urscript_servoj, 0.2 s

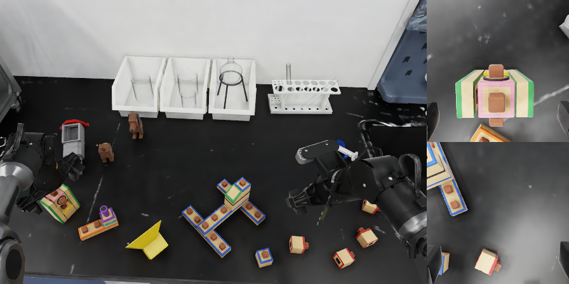R joints 16 92 -76 5 57 -9, 356 -174 185, 39 16 -91, 42 -91 2, 88. L joints 13 108 -83 12 63 -54, 376 430 109, 13 22 -97, 88 -47 1, 94. Camera -1 24 766, 65 3 -76, 5 -100 0
servoj([0.2842, 1.5989, -1.3212, 0.0856, 0.9923, -0.1583]) # right
rq_move(28) # right
servoj([0.2311, 1.8794, -1.4509, 0.2165, 1.0968, -0.9357]) # left
rq_move(11) # left

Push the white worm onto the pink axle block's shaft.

rq_move(27) # right
servoj([0.2436, 1.8971, -1.4261, 0.2399, 1.0624, -0.9463]) # left
